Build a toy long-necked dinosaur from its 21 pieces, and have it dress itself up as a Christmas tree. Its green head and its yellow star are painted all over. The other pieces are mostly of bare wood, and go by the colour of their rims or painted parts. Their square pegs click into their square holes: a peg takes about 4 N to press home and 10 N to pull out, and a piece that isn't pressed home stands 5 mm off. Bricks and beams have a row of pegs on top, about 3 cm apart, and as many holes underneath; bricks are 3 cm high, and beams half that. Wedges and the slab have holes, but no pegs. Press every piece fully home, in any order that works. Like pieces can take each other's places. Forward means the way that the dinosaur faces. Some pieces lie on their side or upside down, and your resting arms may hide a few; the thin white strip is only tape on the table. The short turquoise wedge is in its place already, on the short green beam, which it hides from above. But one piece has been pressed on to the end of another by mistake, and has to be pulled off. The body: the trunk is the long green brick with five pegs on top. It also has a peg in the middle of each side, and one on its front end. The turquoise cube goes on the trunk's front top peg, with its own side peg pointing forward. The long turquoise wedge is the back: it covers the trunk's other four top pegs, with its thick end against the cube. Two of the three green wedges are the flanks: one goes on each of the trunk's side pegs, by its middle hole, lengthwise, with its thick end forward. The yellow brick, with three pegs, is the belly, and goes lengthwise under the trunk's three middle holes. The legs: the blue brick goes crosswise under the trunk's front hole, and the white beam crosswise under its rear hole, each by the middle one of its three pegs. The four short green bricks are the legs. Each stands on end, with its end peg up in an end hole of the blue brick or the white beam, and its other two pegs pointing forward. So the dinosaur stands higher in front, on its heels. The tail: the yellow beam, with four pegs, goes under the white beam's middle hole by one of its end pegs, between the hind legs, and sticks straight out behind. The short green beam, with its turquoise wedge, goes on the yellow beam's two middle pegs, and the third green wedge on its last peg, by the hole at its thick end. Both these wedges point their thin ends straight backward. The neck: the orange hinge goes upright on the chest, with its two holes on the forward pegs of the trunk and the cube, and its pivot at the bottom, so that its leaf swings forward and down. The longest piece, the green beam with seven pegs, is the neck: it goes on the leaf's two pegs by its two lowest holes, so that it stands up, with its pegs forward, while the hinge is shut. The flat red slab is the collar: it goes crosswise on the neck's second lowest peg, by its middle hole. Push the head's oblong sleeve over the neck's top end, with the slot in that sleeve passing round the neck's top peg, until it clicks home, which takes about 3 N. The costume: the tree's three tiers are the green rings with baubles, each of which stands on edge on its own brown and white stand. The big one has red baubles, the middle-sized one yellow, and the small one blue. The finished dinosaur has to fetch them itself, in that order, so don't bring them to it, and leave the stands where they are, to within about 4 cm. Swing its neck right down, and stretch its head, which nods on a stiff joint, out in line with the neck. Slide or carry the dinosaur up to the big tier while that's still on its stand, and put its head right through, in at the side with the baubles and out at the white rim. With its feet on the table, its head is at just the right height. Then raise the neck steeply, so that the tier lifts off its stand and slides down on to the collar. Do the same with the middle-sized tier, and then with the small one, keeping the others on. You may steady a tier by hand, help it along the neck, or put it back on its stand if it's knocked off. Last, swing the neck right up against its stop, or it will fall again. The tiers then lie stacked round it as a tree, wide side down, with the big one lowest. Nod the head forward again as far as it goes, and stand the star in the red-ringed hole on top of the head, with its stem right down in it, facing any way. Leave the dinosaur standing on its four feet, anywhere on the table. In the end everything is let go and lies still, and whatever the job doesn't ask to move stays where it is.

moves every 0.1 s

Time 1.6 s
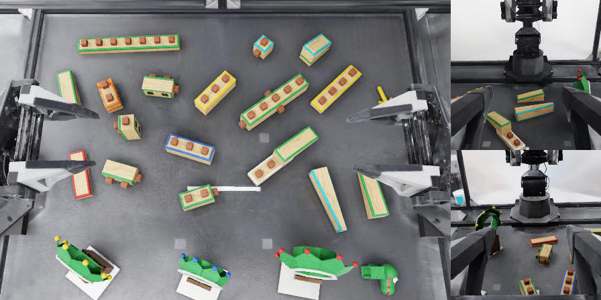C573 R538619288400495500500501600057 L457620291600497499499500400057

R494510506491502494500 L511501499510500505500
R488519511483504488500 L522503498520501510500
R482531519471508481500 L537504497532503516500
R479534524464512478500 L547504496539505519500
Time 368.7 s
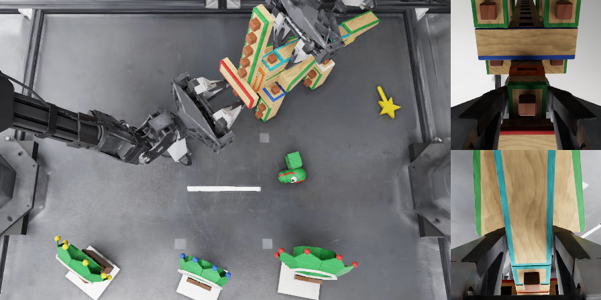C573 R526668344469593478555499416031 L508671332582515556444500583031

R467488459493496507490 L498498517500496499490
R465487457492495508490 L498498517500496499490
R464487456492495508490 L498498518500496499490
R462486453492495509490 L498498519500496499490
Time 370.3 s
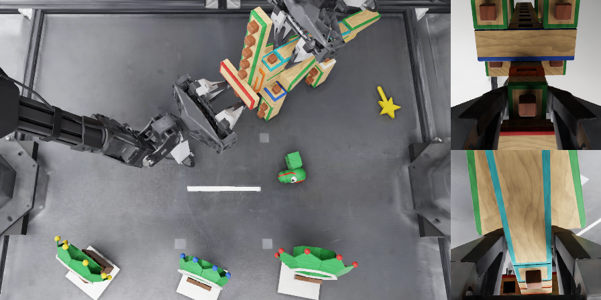C573 R526668344467591476553497415032 L509672332580515558442500581032

R460486449493492508490 L496496519
R459485450494493508490 L496496520501498499490
R459485450493493508490 L496496519501497498490
R459485450494493508490 L495496519501497499490
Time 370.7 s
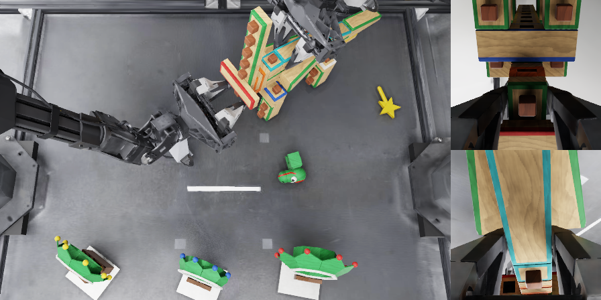C573 R526668344467591476553497415032 L509672332581516556443500582032

R460486450494492508490 L495496520501496499490
R459485450494492508490 L495497520501496499490
R459485450494492508490 L495496519501496499490
R459485450494492508490 L495496519501496499490
R459485450494492508490 L495496519501496499490
R459485450494492508490 L496496519501496499490
R459485450494492508490 L495496520501496499490
R459485450494492508490 L495496519501496499490
R467489460496493506490 L497498517501497499490
R476492470499493503490 L499499515
R484496481502494500490 L500500513501498499490
R492499492505495498490 L502502511501499500490
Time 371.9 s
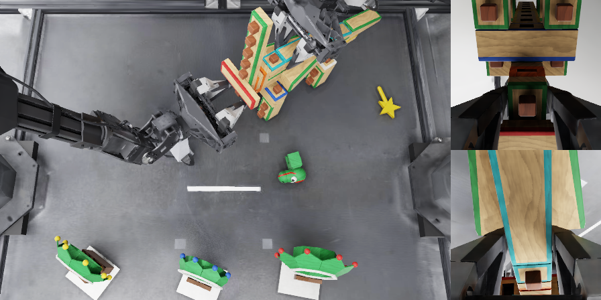C573 R527668344469592478554497416032 L509672332582515556443500582032

R495500497505495497490 L502502509
R498501502505497497490 L501505506500499500490
R496501500503497499490 L500504506500499500514
R494500499 L499503505499499500511
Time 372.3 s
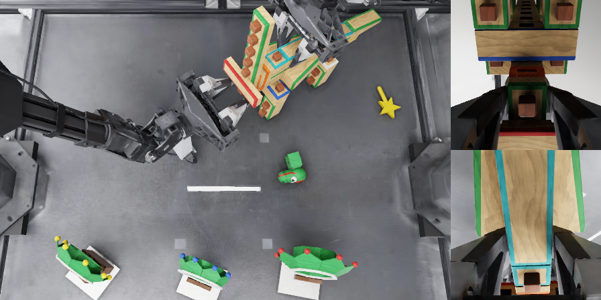C573 R528668345472594481556499417031 L510672334581513556443499582037

R494501498 L498504505499499501509
R493500497 L499502500
R493501498 L499502500
R493501498 L499502500
R493501498 L499502500
R493501498
R493500497 L488500492
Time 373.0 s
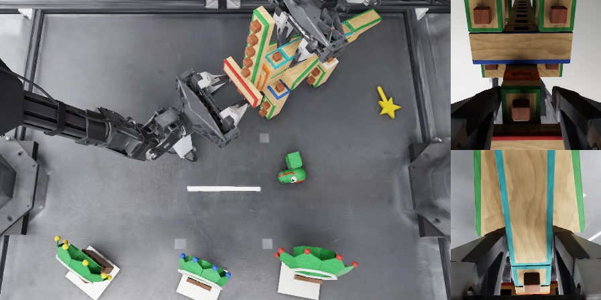C573 R528668345472594481556499417031 L510672334581514557443500582042

R493500497 L478497483
R493501498 L477495472504506507515
R493500498 L482493467509511512515
R494500498 L492493458516520521509
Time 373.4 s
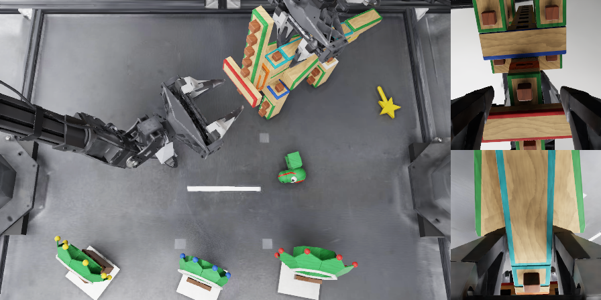C573 R528668345473594481556499417031 L503672328583520552449488585056

R495501498 L500494450521527527500
R494501498 L500496447526532530500
R495501498 L497497447529534530500
R494501498 L490498448531536528500
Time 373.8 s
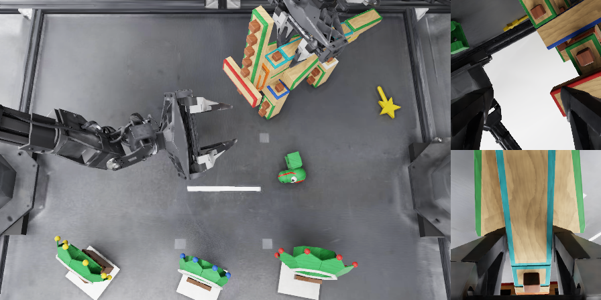C573 R528668345473594481556499417031 L502671312588537530493448585056

R495501498 L486498449531537526500
R495501498 L485500453532538525500
R494501498 L485502456533539523500
R495501498 L489504461534540522500
